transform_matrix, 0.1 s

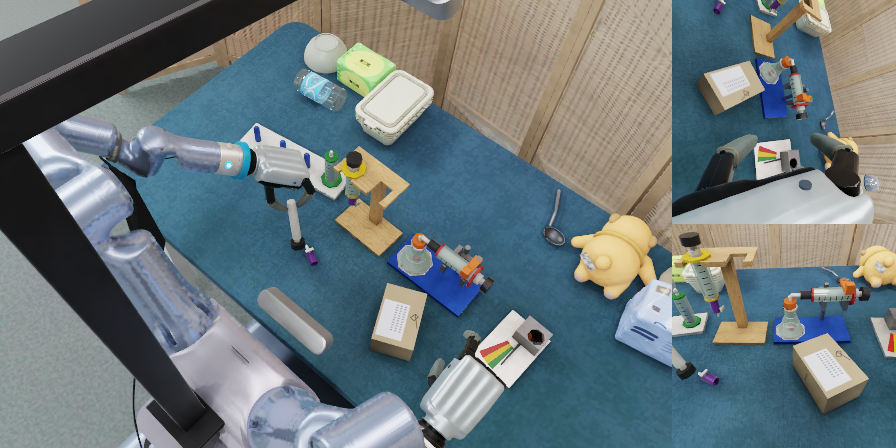R 256 -220 253, 65 46 -61, 73 -16 66, 54, tips 3 62 133, 5 137 141, -7 87 84, -25 86 81, -44 91 80. L 320 206 142, -19 -30 -94, 89 -46 -3, 17, tips -1 73 134, 1 115 142, 11 83 87, 29 84 82, 48 90 80. Camera -112 -302 1196, 38 34 -86, 67 -74 0
right matrix: -0.207 0.732 0.649 0.256 0.877 -0.156 0.455 -0.220 0.434 0.663 -0.610 0.253; gripper: 0.054; thumb: 0.003 0.062 0.133; index: 0.005 0.137 0.141; middle: -0.007 0.087 0.084; ring: -0.025 0.086 0.081; little: -0.044 0.091 0.080
left matrix: 0.420 0.888 -0.187 0.320 0.837 -0.459 -0.299 0.206 -0.351 -0.031 -0.936 0.142; gripper: 0.017; thumb: -0.001 0.073 0.134; index: 0.001 0.115 0.142; middle: 0.011 0.083 0.087; ring: 0.029 0.084 0.082; little: 0.048 0.090 0.080

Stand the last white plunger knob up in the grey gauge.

right matrix: -0.209 0.731 0.650 0.257 0.877 -0.154 0.455 -0.221 0.433 0.665 -0.609 0.254; gripper: 0.052
left matrix: 0.367 0.893 -0.262 0.313 0.787 -0.448 -0.424 0.172 -0.496 -0.050 -0.867 0.147; gripper: 0.000
